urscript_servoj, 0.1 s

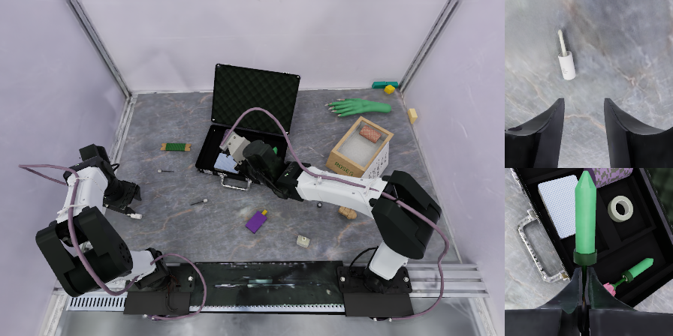R joints 54 100 65 0 14 -11, 318 54 129, 66 51 -55, 72 -63 29, 4. L joints 28 78 51 -52 -7 -46, 208 411 72, 10 19 -98, 96 -27 5, 37. Camera -112 15 859, 49 3 -87, 1 -100 -3
servoj([0.9422, 1.7480, 1.1385, 0.0031, 0.2386, -0.1884]) # right
rq_move(244) # right
servoj([0.4920, 1.3642, 0.8845, -0.9002, -0.1232, -0.8044]) # left
rq_move(151) # left

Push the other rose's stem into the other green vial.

servoj([0.9217, 1.8336, 1.2860, -0.2021, 0.3512, 0.0512]) # right
rq_move(255) # right
servoj([0.4972, 1.3921, 0.8709, -0.8846, -0.1982, -0.8338]) # left
rq_move(154) # left
